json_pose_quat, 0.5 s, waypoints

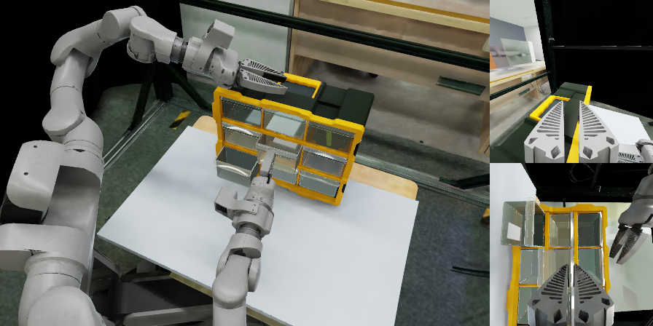R 444 186 194, 38 92 0, 0 0 100, 12. L 474 271 358, 93 -19 -33, -20 -98 0, 36. Camera 283 -462 897, 9 66 -74, 99 -14 0
{"right": {"position": [0.444, 0.186, 0.194], "rotation": [0.139, 0.138, 0.695, 0.692], "gripper": 0.012}, "left": {"position": [0.474, 0.271, 0.358], "rotation": [0.060, 0.811, -0.082, 0.577], "gripper": 0.036}}

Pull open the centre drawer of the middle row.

{"right": {"position": [0.430, 0.163, 0.194], "rotation": [0.136, 0.136, 0.695, 0.693], "gripper": 0.027}, "left": {"gripper": 0.038}}
